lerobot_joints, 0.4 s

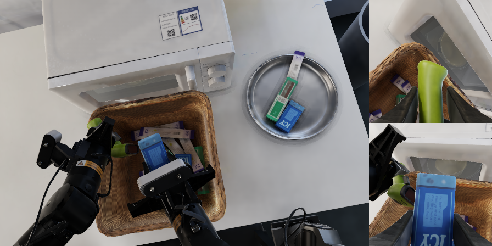R joints 74 75 -60 -57 52 91, 221 -4 297, 76 36 -54, 28 -93 -22, 43. L joints -43 80 -66 37 55 -114, 309 116 256, 67 -3 -74, 57 -62 54, 31. Camera 158 -104 889, 22 6 -97, -16 -98 -10
{"right_j1.pos": 74.2, "right_j2.pos": 74.6, "right_j3.pos": -59.6, "right_j4.pos": -56.5, "right_j5.pos": 51.7, "right_j6.pos": 91.5, "right_grip.pos": 44, "left_j1.pos": -43.4, "left_j2.pos": 80.3, "left_j3.pos": -66.0, "left_j4.pos": 37.0, "left_j5.pos": 55.2, "left_j6.pos": -113.6, "left_grip.pos": 31}

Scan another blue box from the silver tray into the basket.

{"right_j1.pos": 79.1, "right_j2.pos": 72.5, "right_j3.pos": -49.8, "right_j4.pos": -63.9, "right_j5.pos": 52.5, "right_j6.pos": 102.1, "right_grip.pos": 59, "left_j1.pos": -43.4, "left_j2.pos": 80.3, "left_j3.pos": -66.0, "left_j4.pos": 37.0, "left_j5.pos": 55.2, "left_j6.pos": -113.6, "left_grip.pos": 0}
